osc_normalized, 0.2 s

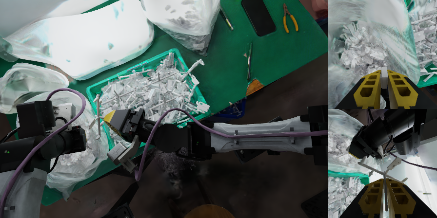R 271 92 226, 71 70 -11, 29 -15 95, 4. L 293 216 123, 15 -7 -99, -32 -95 2, 11. Camera 152 0 749, 15 -8 -99, -48 -88 0

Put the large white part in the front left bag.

[0.000, 0.000, -0.002, 0.000, 0.000, 0.000, 1.00, 0.003, 0.003, -0.098, 0.006, 0.017, 0.018, 1.00]
